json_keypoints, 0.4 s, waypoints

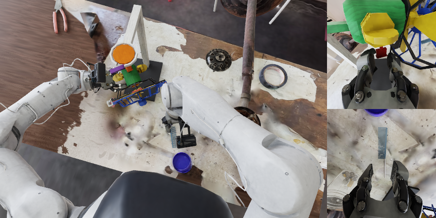R 351 -3 82, -23 -5 -97, -41 91 5, 44. L 480 219 141, 30 -95 -3, -91 -27 -32, 25. Camera 203 4 833, 27 7 -96, 26 -97 0
{"right": {"points": [377.7, 2.6, 198.9, 363.9, -32.2, 80.5, 337.4, 25.8, 83.8]}, "left": {"points": [444.1, 333.4, 144.8, 459.2, 212.7, 133.5, 500.3, 225.0, 147.8]}}

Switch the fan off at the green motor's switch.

{"right": {"points": [377.8, 2.7, 199.1, 364.0, -32.2, 80.7, 337.5, 26.0, 83.9]}, "left": {"points": [441.6, 328.9, 157.9, 467.4, 211.5, 151.1, 485.6, 216.9, 157.5]}}
